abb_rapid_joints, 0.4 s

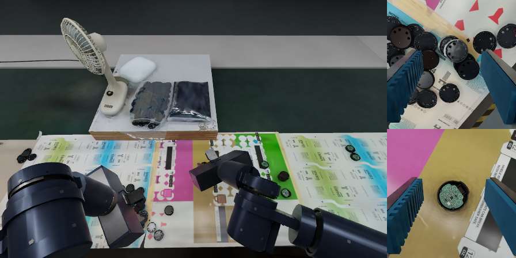R joints 151 -119 11 34 30 -56 -133, 550 45 51, 52 25 -82, 43 -90 0, 44. L joints -114 -90 135 -114 -22 122 -2, 390 249 88, 8 -11 -99, -82 -57 0, 43. Camera 291 95 610, 59 -1 -81, -1 -100 1
T_ROB_R: MoveAbsJ [150.5,-119.2,10.6,34.1,29.8,-55.9,-132.8], vmax, fine, tool0;
T_ROB_R: g_MoveTo 44.2;
T_ROB_L: MoveAbsJ [-114.5,-90.3,135.3,-114.0,-21.9,121.8,-2.1], vmax, fine, tool0;
T_ROB_L: g_MoveTo 42.8;

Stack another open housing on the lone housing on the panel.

T_ROB_R: MoveAbsJ [150.8,-121.2,10.0,29.7,31.2,-53.9,-133.6], vmax, fine, tool0;
T_ROB_R: g_MoveTo 44.4;
T_ROB_L: g_MoveTo 42.5;
